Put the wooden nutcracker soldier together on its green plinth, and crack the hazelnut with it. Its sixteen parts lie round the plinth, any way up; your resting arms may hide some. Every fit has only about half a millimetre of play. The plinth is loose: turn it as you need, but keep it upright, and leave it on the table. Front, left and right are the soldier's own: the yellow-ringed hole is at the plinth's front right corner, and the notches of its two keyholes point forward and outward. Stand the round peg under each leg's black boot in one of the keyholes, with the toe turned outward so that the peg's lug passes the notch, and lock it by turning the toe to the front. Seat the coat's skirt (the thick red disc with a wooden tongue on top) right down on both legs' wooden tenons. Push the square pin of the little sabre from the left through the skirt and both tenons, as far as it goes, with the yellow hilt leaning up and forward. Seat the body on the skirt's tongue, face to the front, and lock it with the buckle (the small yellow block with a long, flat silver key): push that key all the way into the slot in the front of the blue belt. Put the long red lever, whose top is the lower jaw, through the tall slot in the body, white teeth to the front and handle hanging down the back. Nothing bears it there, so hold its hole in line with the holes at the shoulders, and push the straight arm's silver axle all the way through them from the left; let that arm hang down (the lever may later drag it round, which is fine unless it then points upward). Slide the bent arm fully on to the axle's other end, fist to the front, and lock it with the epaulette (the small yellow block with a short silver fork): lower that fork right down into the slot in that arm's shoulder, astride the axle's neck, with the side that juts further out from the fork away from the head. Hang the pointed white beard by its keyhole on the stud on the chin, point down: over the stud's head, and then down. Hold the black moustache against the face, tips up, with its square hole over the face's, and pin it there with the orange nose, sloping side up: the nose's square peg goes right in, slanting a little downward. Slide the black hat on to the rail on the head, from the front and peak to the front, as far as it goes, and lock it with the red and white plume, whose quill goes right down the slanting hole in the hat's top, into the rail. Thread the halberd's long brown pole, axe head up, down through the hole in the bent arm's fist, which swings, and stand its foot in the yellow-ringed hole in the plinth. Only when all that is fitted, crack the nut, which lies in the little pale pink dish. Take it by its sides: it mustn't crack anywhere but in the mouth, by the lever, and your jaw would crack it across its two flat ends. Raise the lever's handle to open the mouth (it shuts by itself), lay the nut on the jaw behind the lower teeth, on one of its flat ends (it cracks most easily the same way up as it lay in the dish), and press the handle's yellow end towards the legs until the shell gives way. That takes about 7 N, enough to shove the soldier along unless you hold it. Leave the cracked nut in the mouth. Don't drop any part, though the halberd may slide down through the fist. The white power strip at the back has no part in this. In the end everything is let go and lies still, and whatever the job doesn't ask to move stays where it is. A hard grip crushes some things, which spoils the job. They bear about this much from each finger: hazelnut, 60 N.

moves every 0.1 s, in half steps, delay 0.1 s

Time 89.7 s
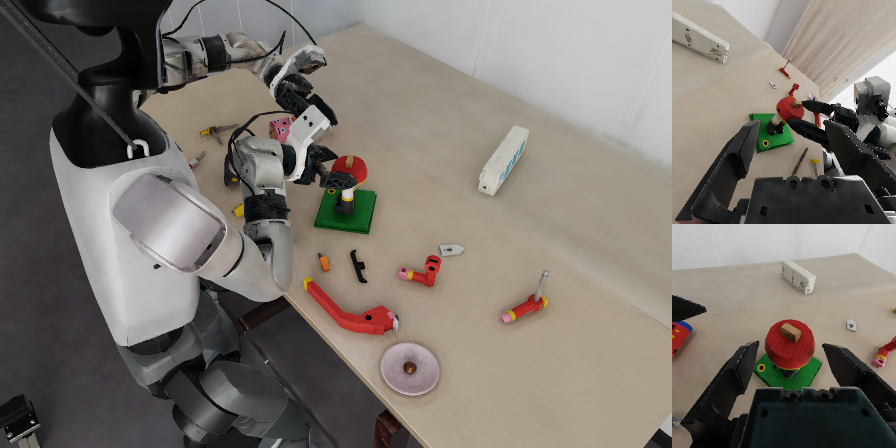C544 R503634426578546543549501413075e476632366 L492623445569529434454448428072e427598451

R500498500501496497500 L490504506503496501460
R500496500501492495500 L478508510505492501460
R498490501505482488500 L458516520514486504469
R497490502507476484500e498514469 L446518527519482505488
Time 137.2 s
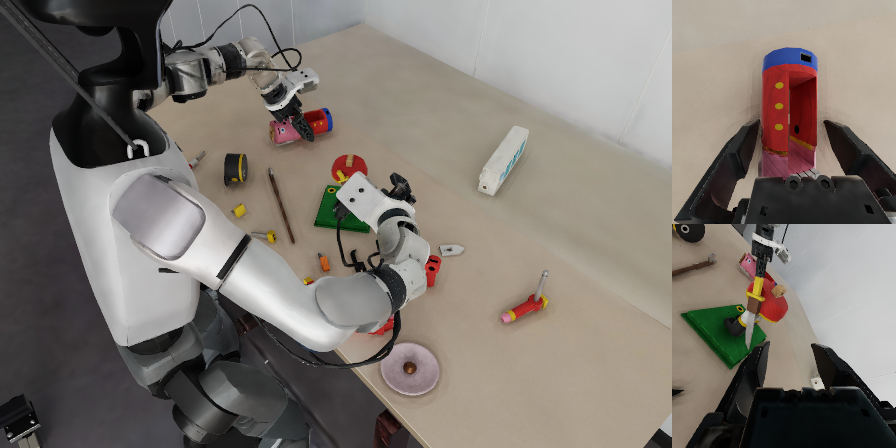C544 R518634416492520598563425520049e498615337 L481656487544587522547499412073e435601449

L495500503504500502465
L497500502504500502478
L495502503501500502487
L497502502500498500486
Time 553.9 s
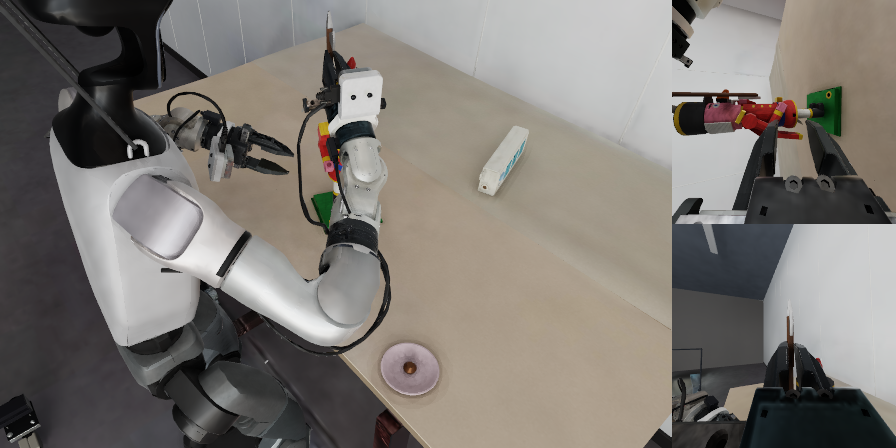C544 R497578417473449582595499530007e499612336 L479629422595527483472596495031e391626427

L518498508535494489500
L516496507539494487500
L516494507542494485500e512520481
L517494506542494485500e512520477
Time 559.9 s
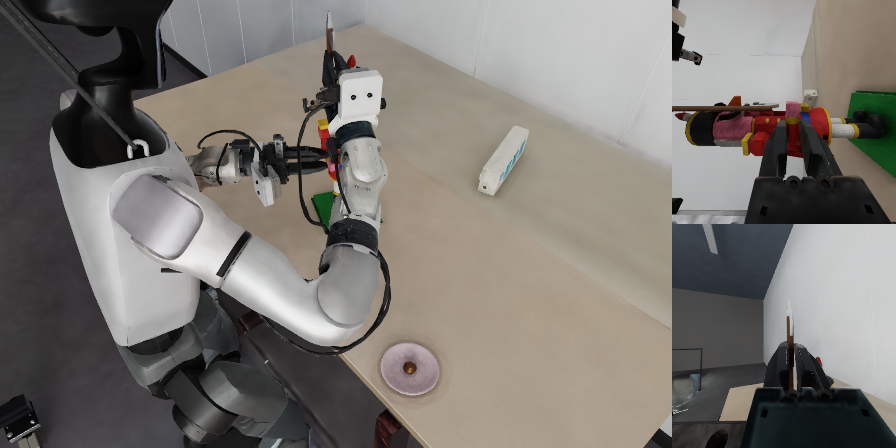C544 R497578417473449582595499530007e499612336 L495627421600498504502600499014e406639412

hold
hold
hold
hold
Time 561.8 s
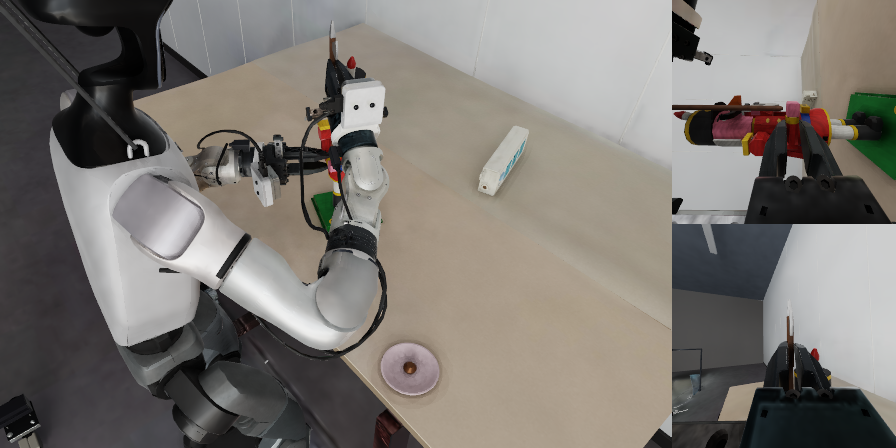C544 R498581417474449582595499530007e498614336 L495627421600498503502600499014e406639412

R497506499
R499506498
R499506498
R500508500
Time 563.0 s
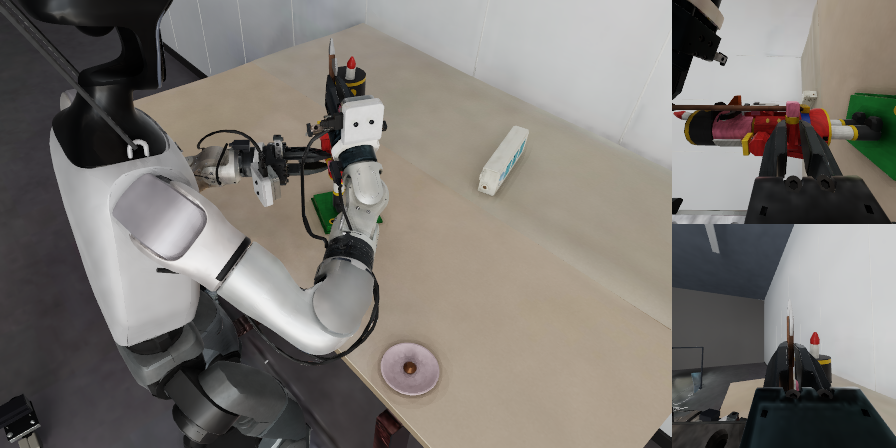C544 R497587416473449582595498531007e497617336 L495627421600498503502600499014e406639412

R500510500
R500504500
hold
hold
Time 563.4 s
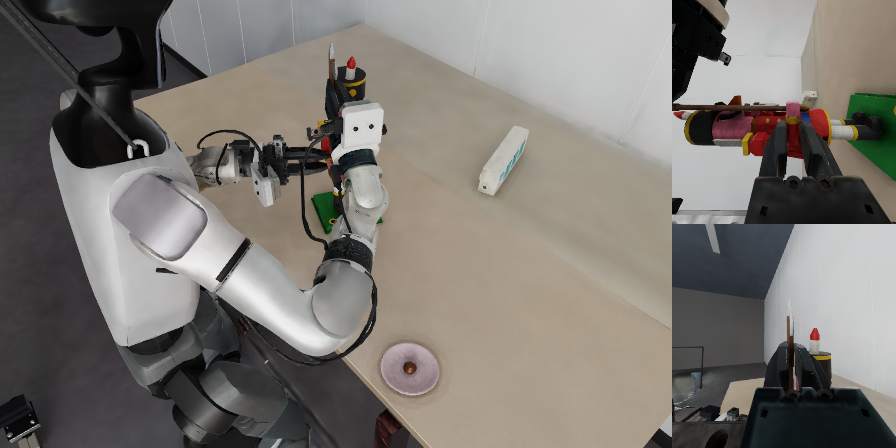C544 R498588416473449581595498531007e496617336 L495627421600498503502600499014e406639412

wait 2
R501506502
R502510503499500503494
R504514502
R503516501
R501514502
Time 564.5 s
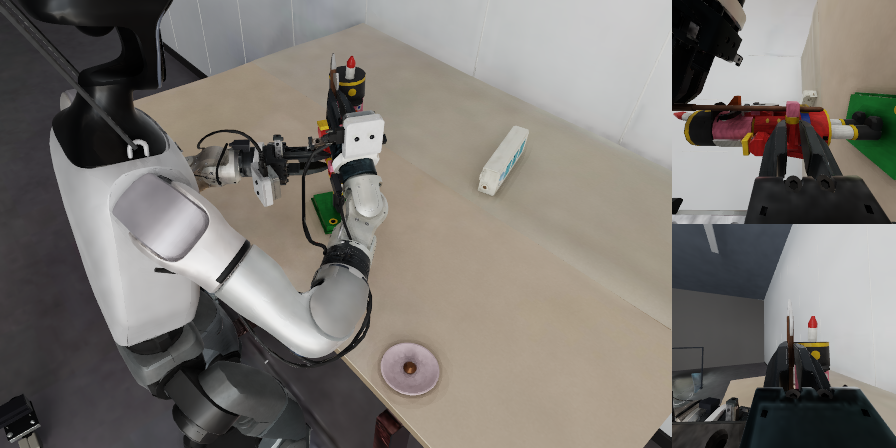C544 R498592417473449582595499531007e495620337 L495627421600498504502600499014e406639412

R500516500
R500516500
R500514500
R500516500
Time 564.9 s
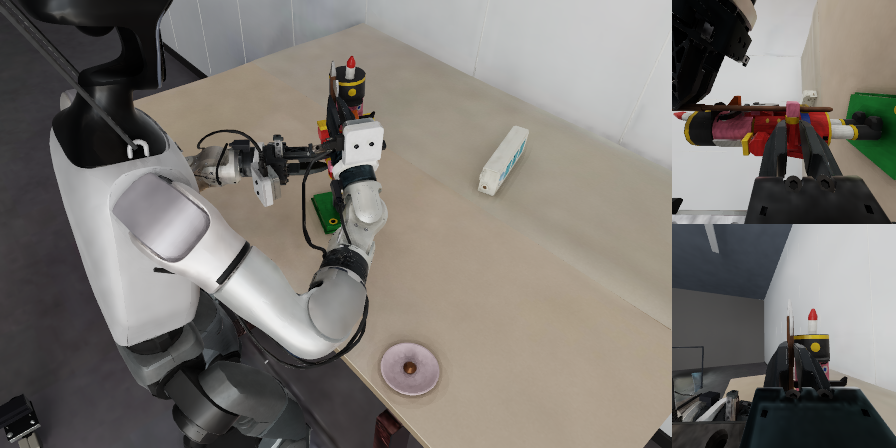C544 R498595417473449582595499531007e494621338 L495627421600498504502600499014e406639412

R500514500
R500516500
R500516500
R500516500
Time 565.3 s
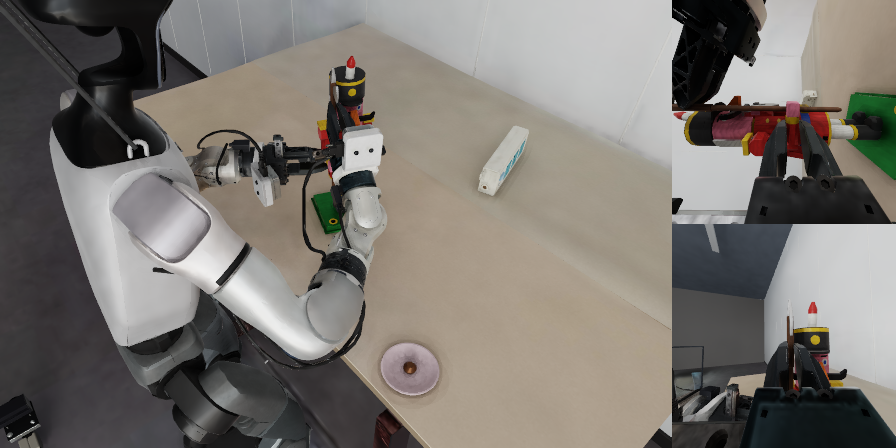C544 R498597417473449581595499531007e493622338 L495627421600498504502600499014e406639412

R500516500
R500518500
R500516500
R500516500
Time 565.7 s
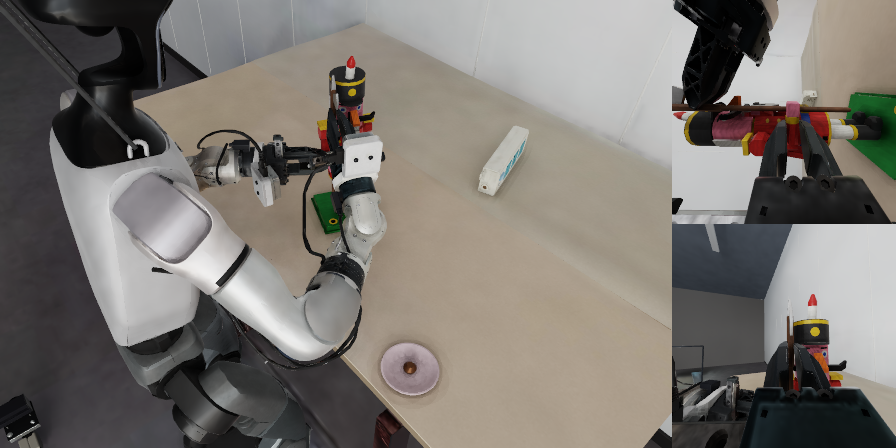C544 R498600417473449581595499531007e493623338 L495627421600498504502600499014e406639412

R500516500
R500516500
R500516500
R500518500
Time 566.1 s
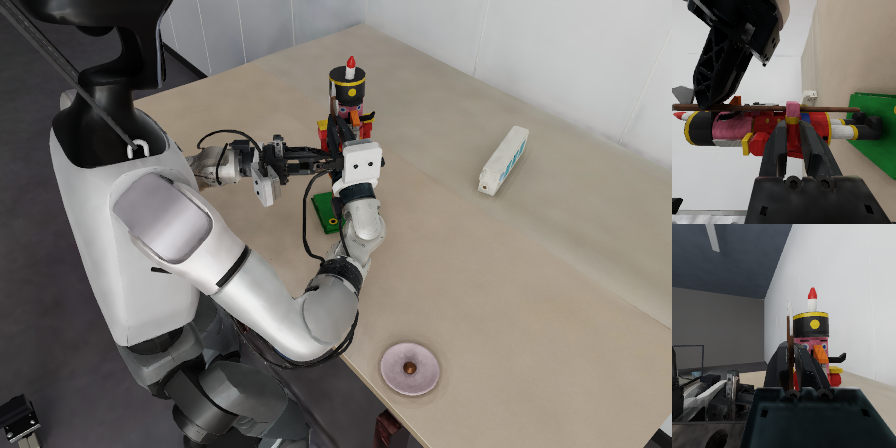C544 R498602417473449581595499531007e492624339 L495627421600498504502600499014e406639412

R500516500
R500518500
R500518500
R500516500
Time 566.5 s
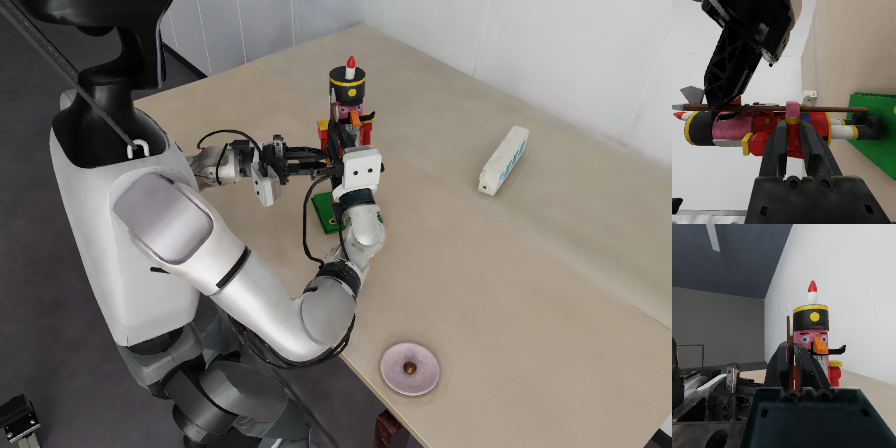C544 R498605417473448581595499531007e491625340 L495627421600498503502600499014e406639412

R500516500
R500518500
R500518500
R500518500
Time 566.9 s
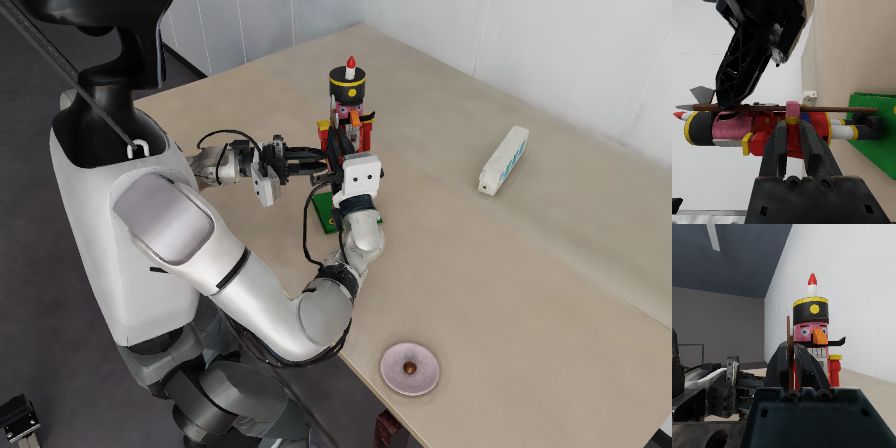C544 R498608416473448581595499531007e490627341 L495627421600498503502600499014e406639412

R500518500
R501518502
R501516502
R500516500
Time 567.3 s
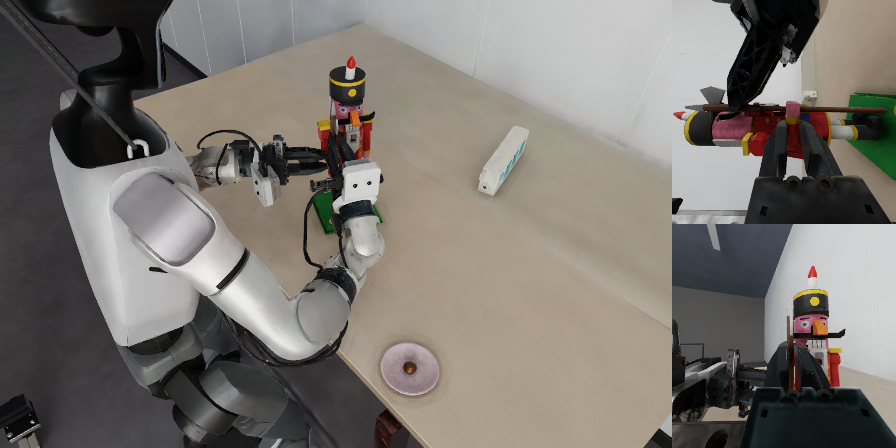C544 R498610417472448581595498531007e489628341 L495627421600498503502600499014e406639412

R500512500
R500508500
hold
hold
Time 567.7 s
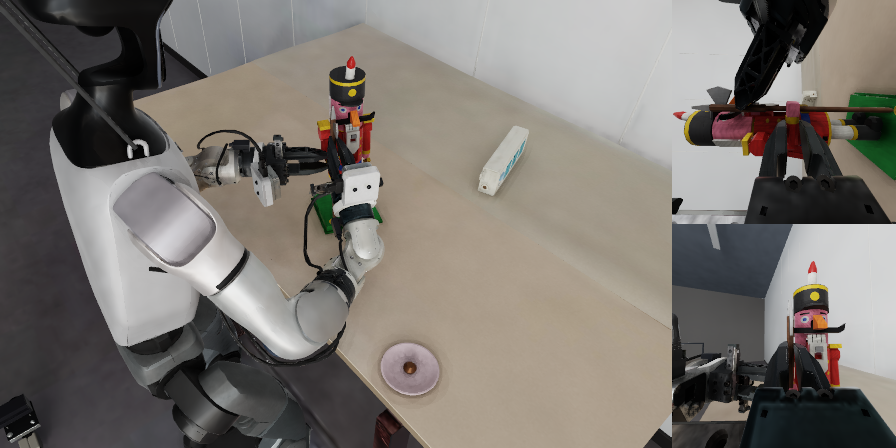C544 R498611416473449581595498531007e489628342 L495627421600498503502600499014e406639412

hold
hold
hold
hold
hold
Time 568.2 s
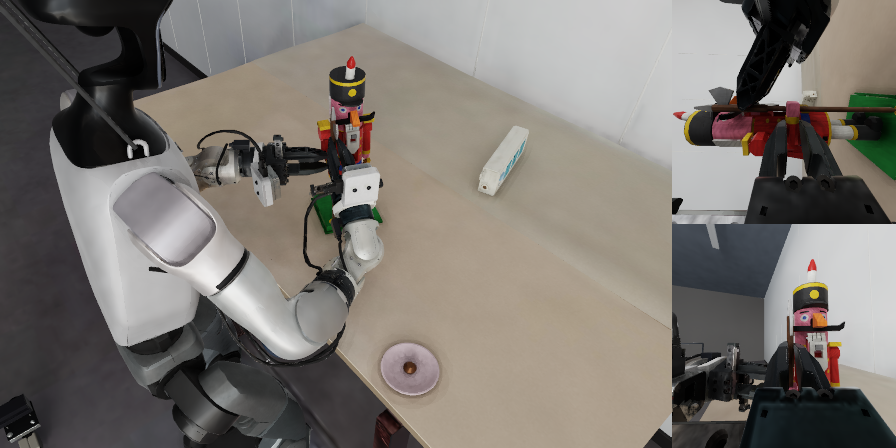C544 R498612417473449582595499531007e489628342 L495627421600498503502600499014e406639412

hold
R500500500498500504494
R503502501
R501504502
R503506501
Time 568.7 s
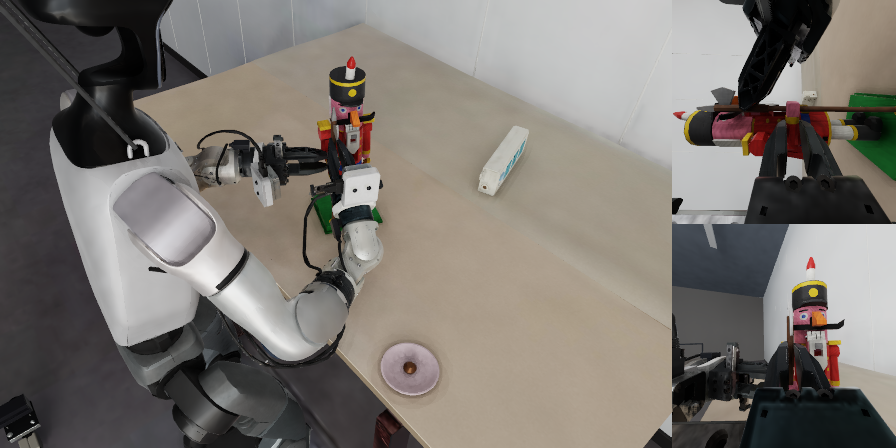C544 R498612417474449582595501531007e488628342 L495627421600498503502600499014e406639412

R503510501
R502510499
R502512499
R502512499
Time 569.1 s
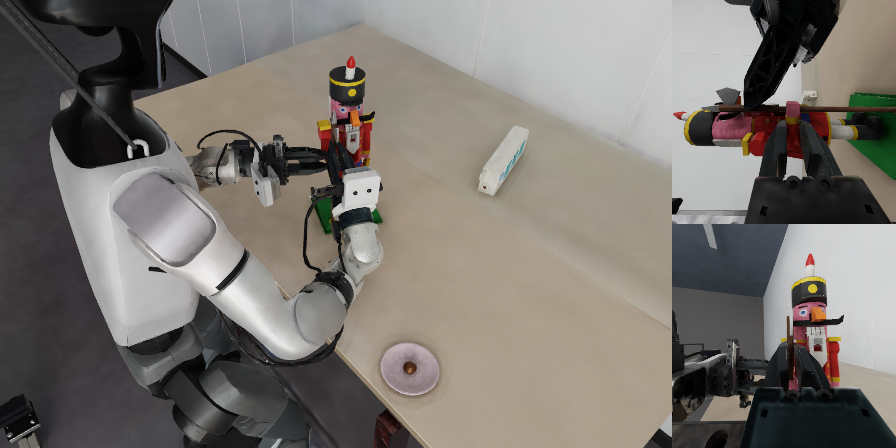C544 R498614417474450582595501531007e488629342 L495627421600498503502600499014e406639412

R502512499
R502512499
R502510499
R502506499
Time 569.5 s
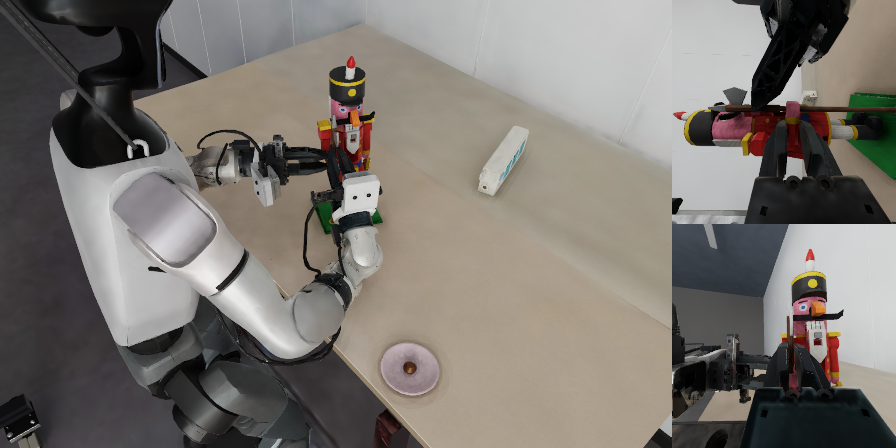C544 R498616417474449582595501531007e487629343 L495627421600498503502600499014e406639412

hold
hold
hold
R501502502499500503515 L500500500500500500515
R501500502499500503515 L500500500500500500515
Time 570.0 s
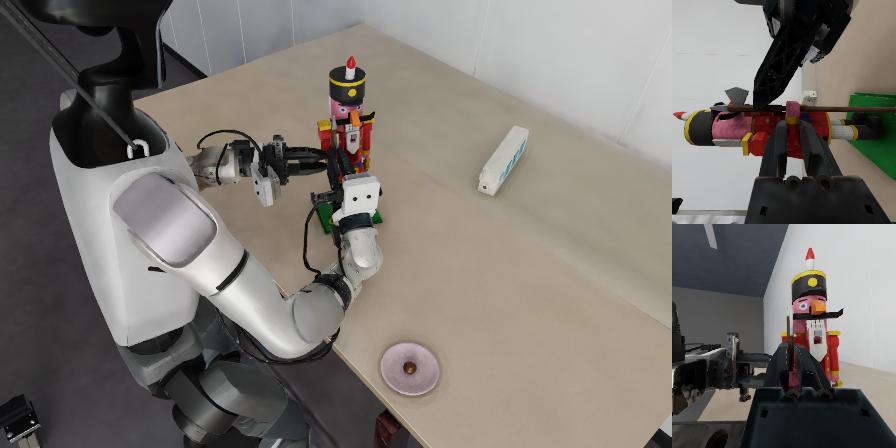C544 R498616417474449582595501531010e487629343 L495627421600499503501600499017e406639412

R500500500498500501511 L500498500502500499511
L500490500
L500490500
L500492500
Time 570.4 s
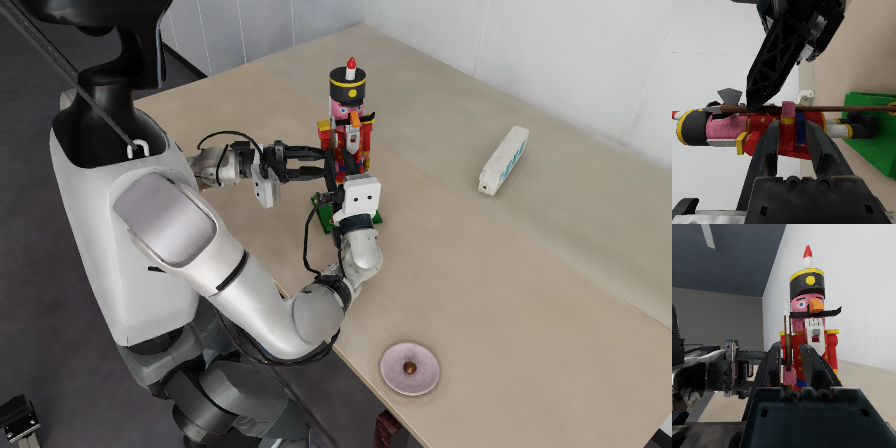C544 R498616417475450583595502530020e487629343 L495628421600500504500600499028e406639412

L500494500
R499502498 L497494499
R501504495 L493496500
R505508488 L486498499
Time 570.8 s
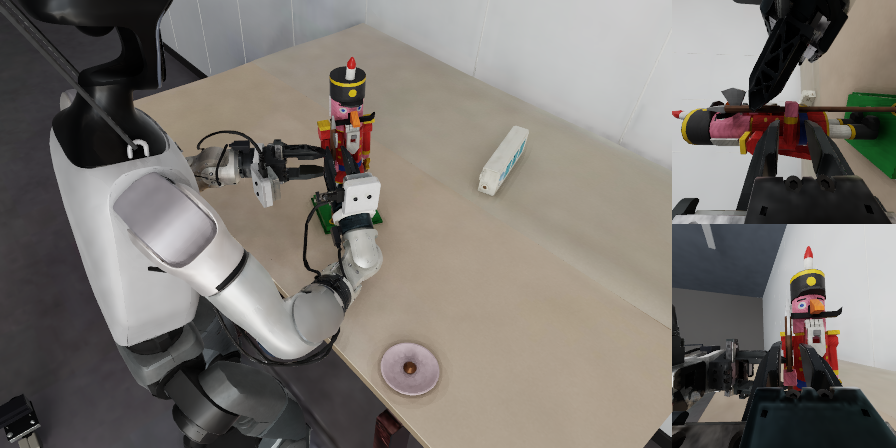C544 R498616416474450582595502531020e487629343 L495627421600499503501600499028e405639412

R506510483 L479502500
R511510482 L480500502
R512506484 L482498501
R512506484 L484498500
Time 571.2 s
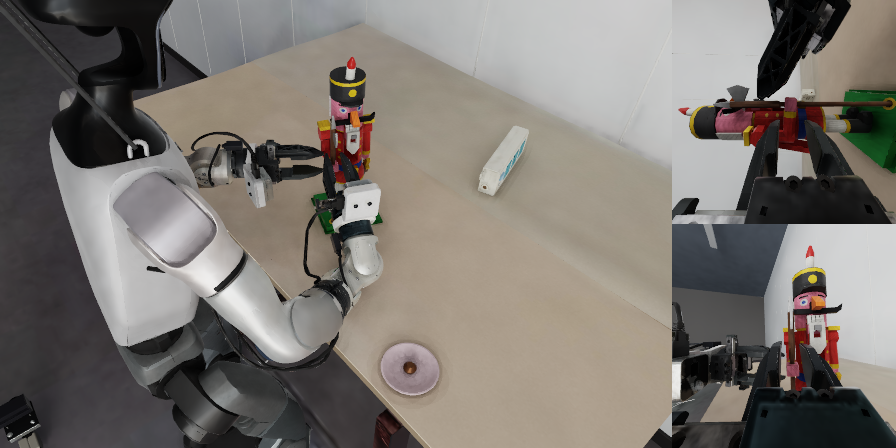C544 R498618414473450582595502532020e487630341 L492627421600499504501600500028e402638412

R512508484 L484500500
R512508484 L484500500
R510504489 L491500501
R508500493 L496500500
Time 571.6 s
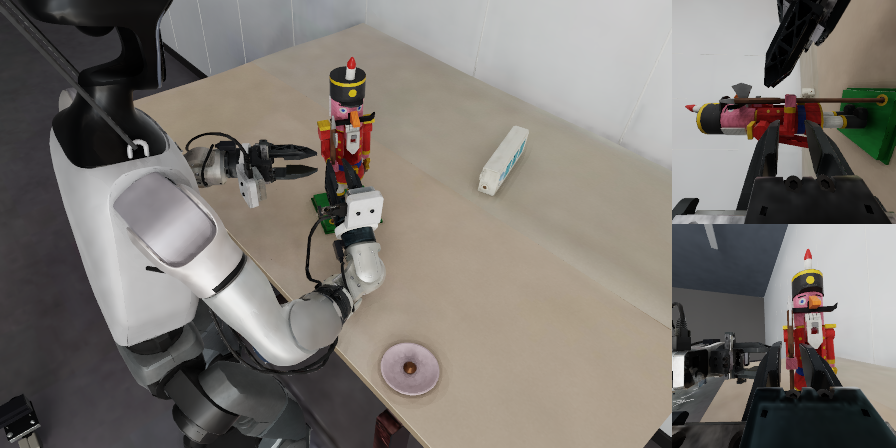C544 R499619412473450582595502532020e486630341 L489627421600499504501600500028e400637411

R507500496
R505500497
R505500497
R506500499
R504500500
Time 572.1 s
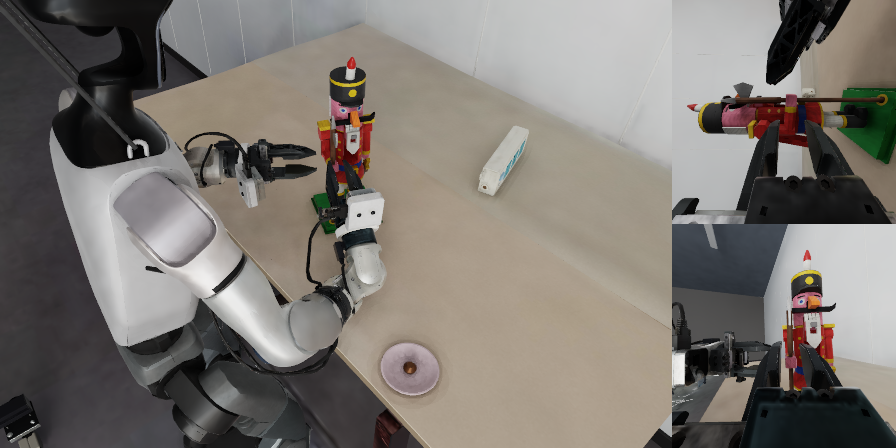C544 R499619412474450582595502531020e486630340 L489627421600499504501600500028e400637411

hold
hold
hold
R503502498496500500510 L496498498495502499500
R507508496491500501510 L492498498490504499500
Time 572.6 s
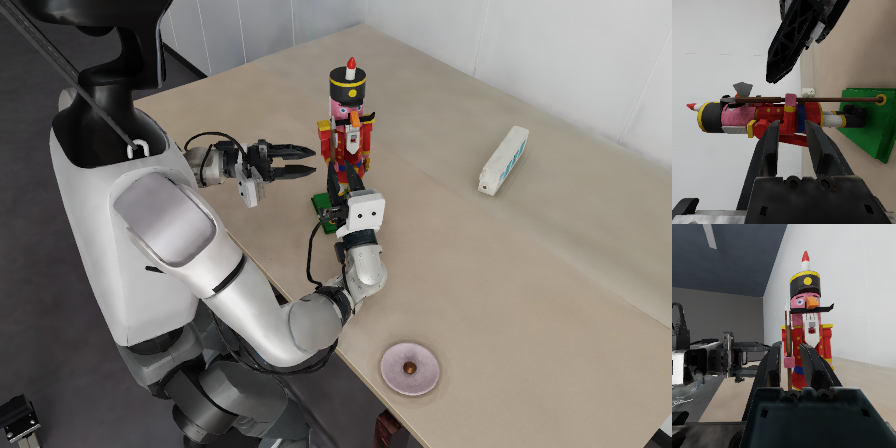C544 R500619411474450583595502531025e487629339 L489627421600499504502600499028e399637411

R514518492478498501505 L486498496479506496500
R519526489469496502500 L482498497471508494500
R521534485458496504500 L481498499463508492500
R522538482455496506500 L482498501460510491500
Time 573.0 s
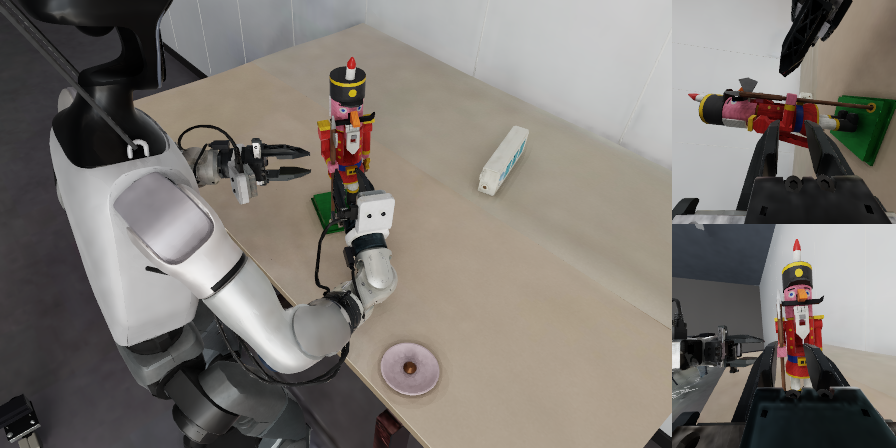C544 R504623409474465590595507530030e489625335 L486627420600496500504598483028e396636411

R522540478454498504500 L484504505457508490500
R521542476452500505500 L488508507456506491500
R522540471454504504500 L490510511454502492500
R522542466454504504500 L492512514453502495500
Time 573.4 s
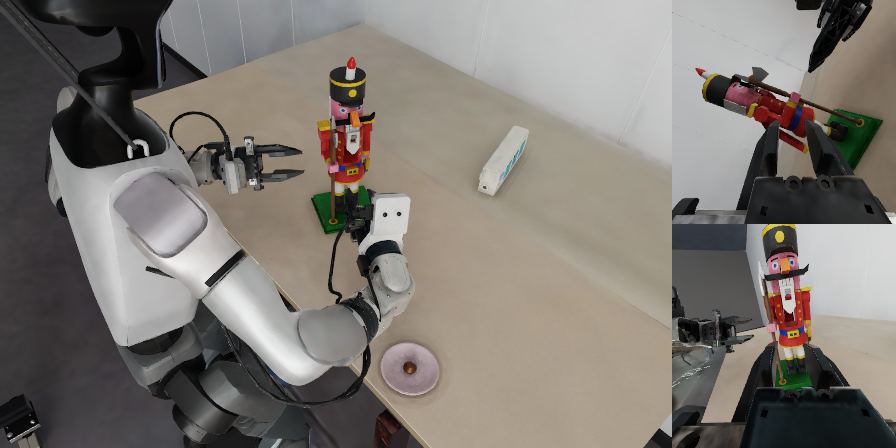C544 R508629405475489596595515527030e492619328 L484628421599490498508592461028e394635411

R522542462454506504500 L496516516453500495500
R521542457454508504500 L499516519454498497500
R521538453453508502500 L503520521454496497500
R522538450454510501500 L504522523454494497500
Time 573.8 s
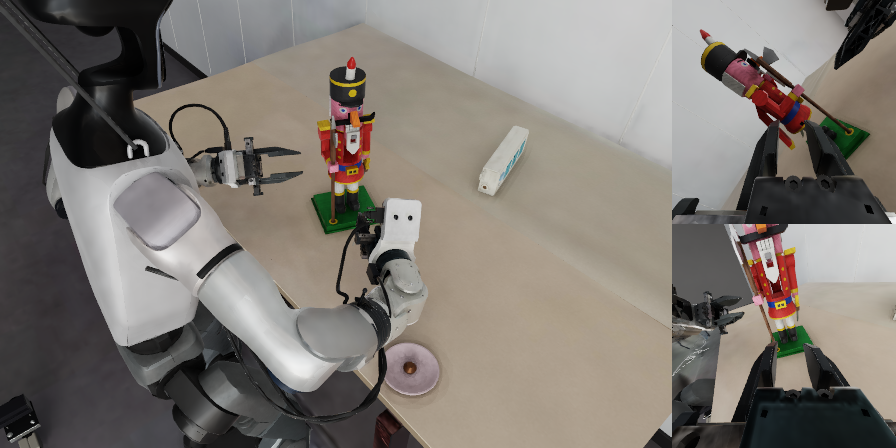C544 R512636398478516596596522518030e493610322 L483630423599487502511577438028e394635410

R524536442454512501500 L509526527453492499500
R523532440456512500500 L511526531455492498500
R523532436453514499500 L515530533454490501500
R522530431453516499500 L517534534455490503500
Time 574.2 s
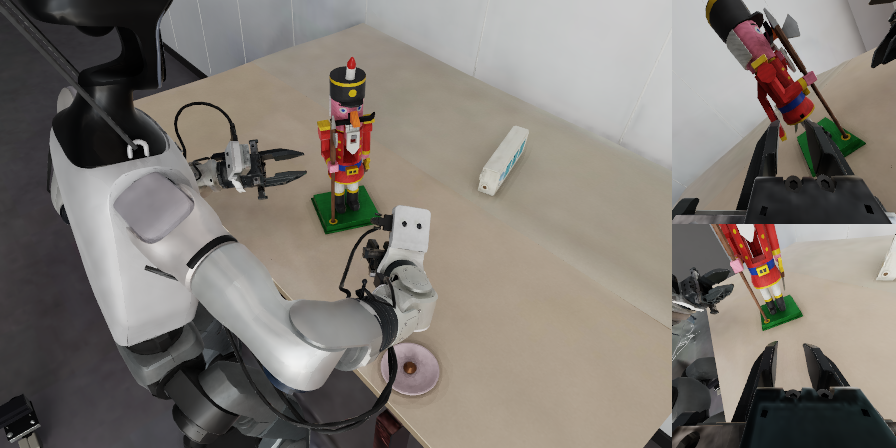C544 R517643386485546588597524503030e493600318 L485634427598486511517555418028e397636408

R522524427455516498500 L522536538456488505500
R522522422455516498500 L525538539457486506500
R520518419454518497500 L527540538460486507500
R518516415454518497500 L526540536463488508500
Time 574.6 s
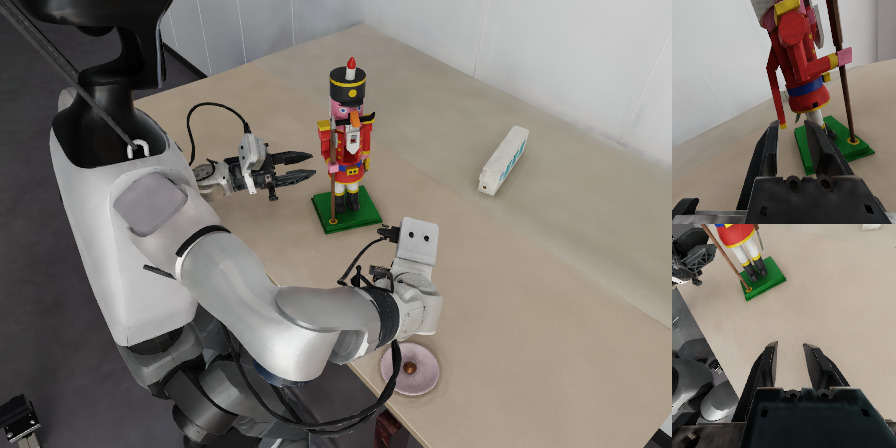C544 R520647373493569573597522488030e491591315 L489639434597492523524532409028e402638407

R517510414456518496500 L522534529472490507500
R516508412456520496500 L517526520480494505500
R510504438470514497500 L509516508489498504500
R509502439471514498500 L506508503
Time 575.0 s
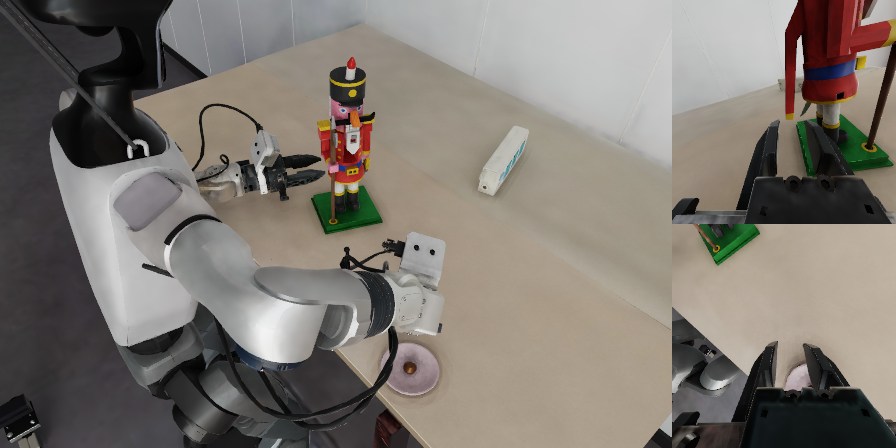C544 R522648360501584554596514475030e489583314 L492643438596498529528520406028e406640407

R509498437470514497500 L503504498
R511496431470514497500 L503498498
R508496442475512496500 L505498497
R507496449479512496500 L505498497
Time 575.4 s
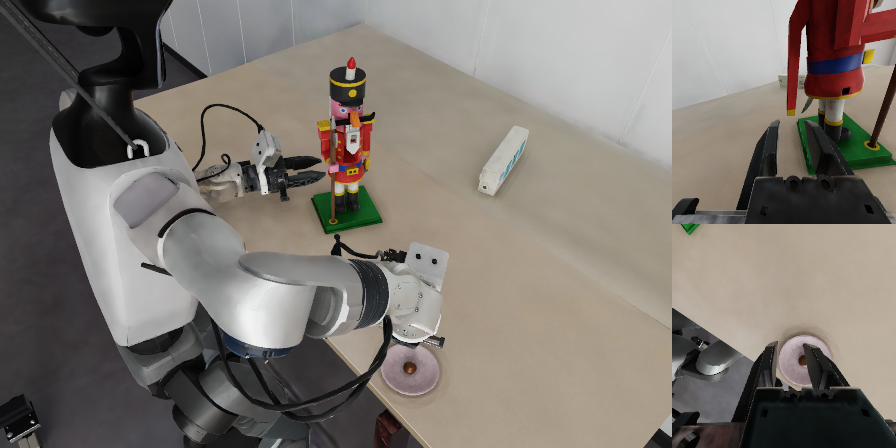C544 R523647352505591542594509469030e487579314 L492644438596499529528520406028e406640407

R505496453480510498500 L503498498
R505498460483510498500
R505498465486508499500
R508496470489506497500
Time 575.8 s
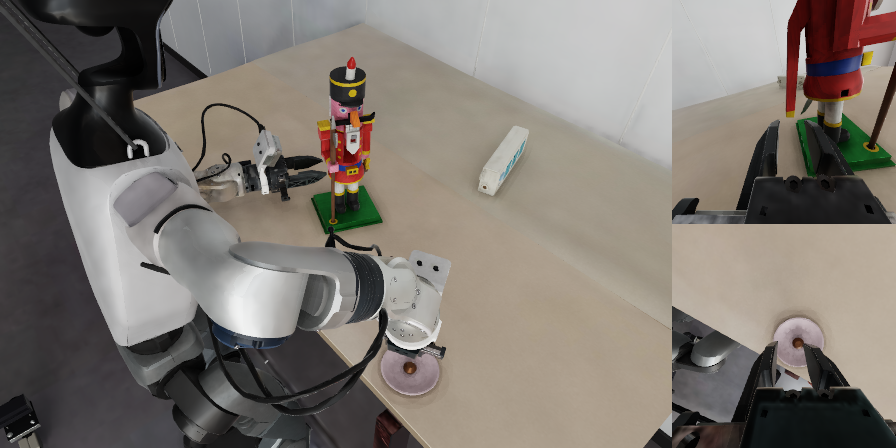C544 R522647347507594534593506465030e486577314 L492644438596499528528520406028e406640407

R509496472489506497500
R508496470489506497500
R507496468486508496500
R506496471488506495500
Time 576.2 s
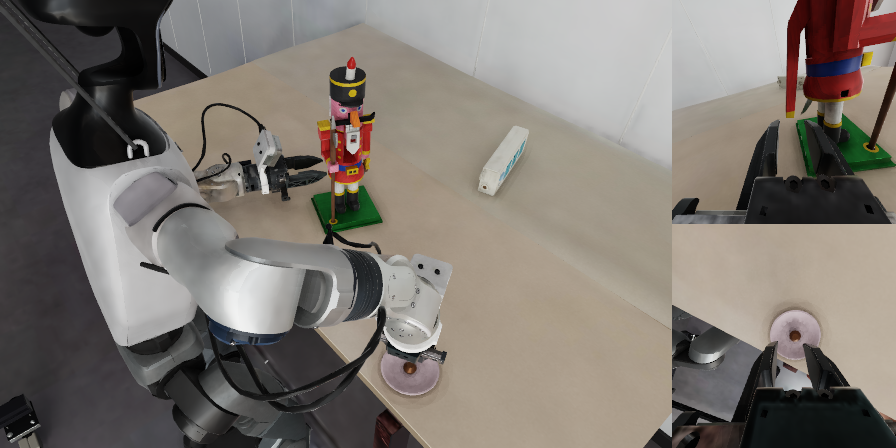C544 R523646344508595530593504463030e485576314 L492643438596499528528520406028e406640407

R505498476492504498500
R506498483495504499500
R507498484496504498500
R507498484495504499500
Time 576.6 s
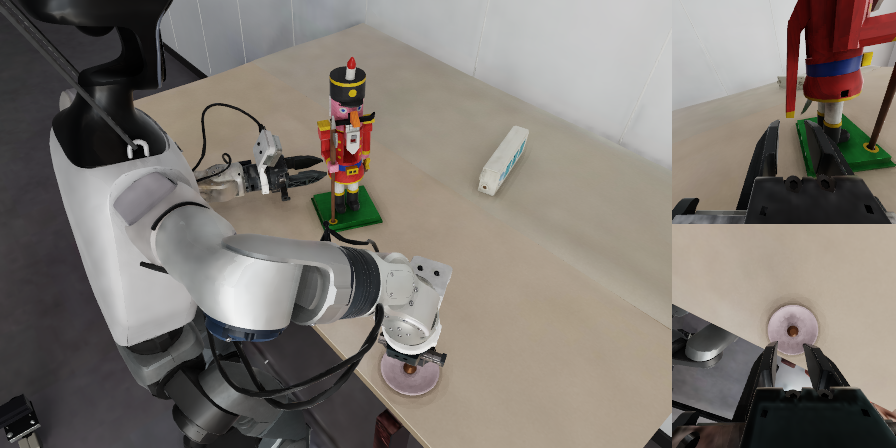C544 R523646343509596528592503462030e484575314 L492643438596499528528520406028e406640407

R507498484496504498500
R508498486496504498500
R507498489
R505498493
R501500495
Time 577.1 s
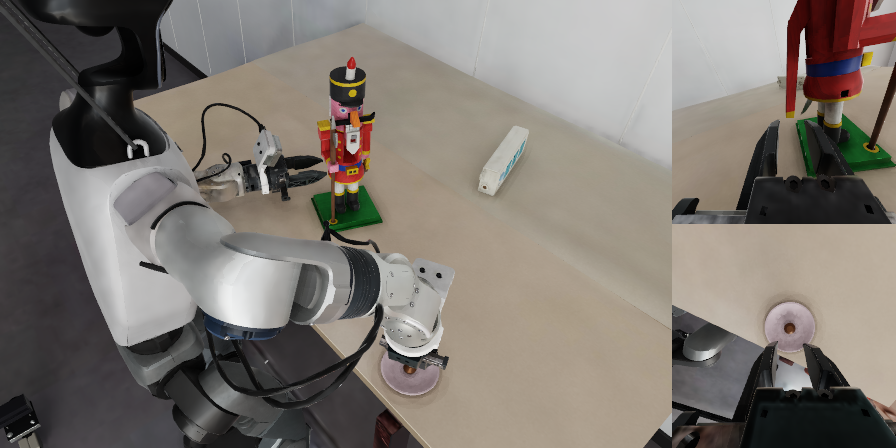C544 R523646341509596526592502461030e484575314 L492643438596499528528520406028e406640407

hold
hold
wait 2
R502506503498504501500
R502514508498506501500
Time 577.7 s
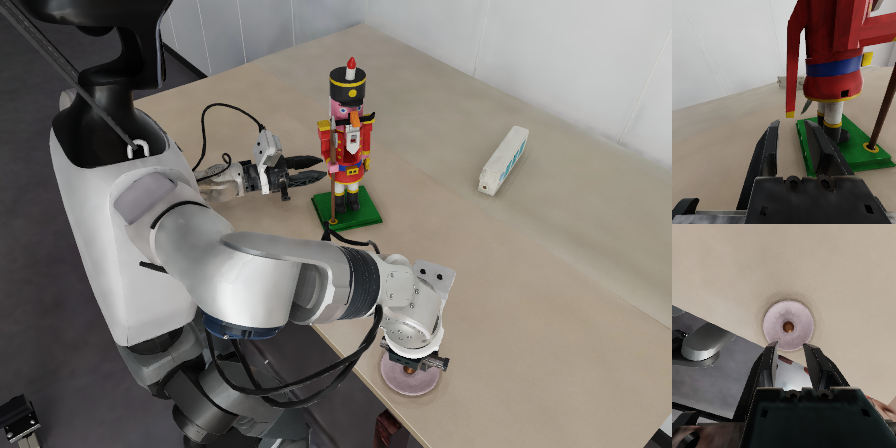C544 R523646341510596526592501460030e485576314 L492643438596499528528520406028e406640407

R505524513500510500500
R508526518502512499500
R507520517502510499500
R505516513502506499500
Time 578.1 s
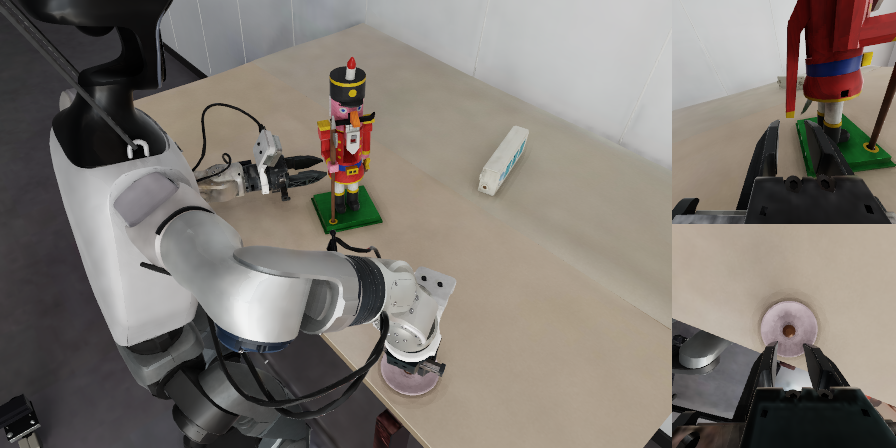C544 R524651342510596524589502455030e486579314 L492643438596499528528520406028e406640407

R505514513
R505514513
R505512509
R505512509
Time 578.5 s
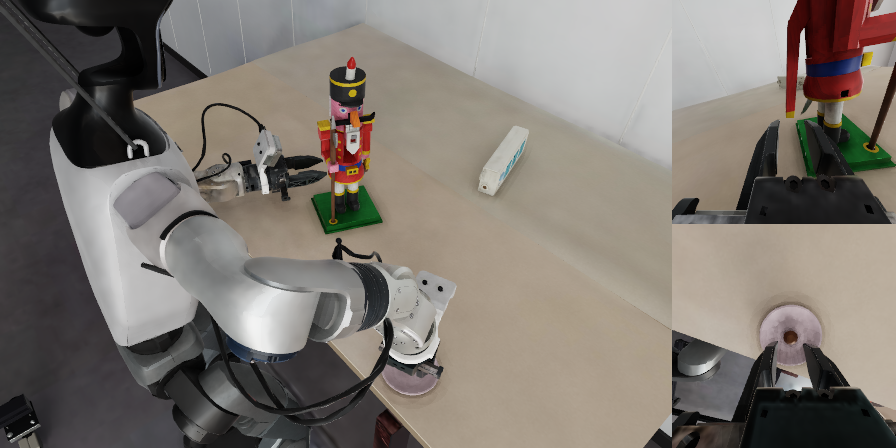C544 R524654344511596525588502452030e488582314 L492643438596499528528520406028e406640407

R505512509
R504512507
R505510504
R503506505
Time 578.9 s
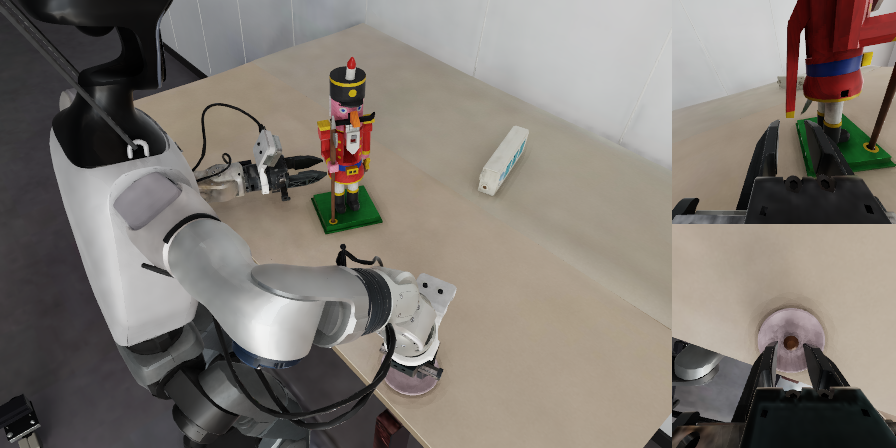C544 R524656344511596525588502452030e489584314 L492643438596499528528520406028e406640407

R502502503
R499500503499500498480
R500500504499500498480
R499500505500498500489
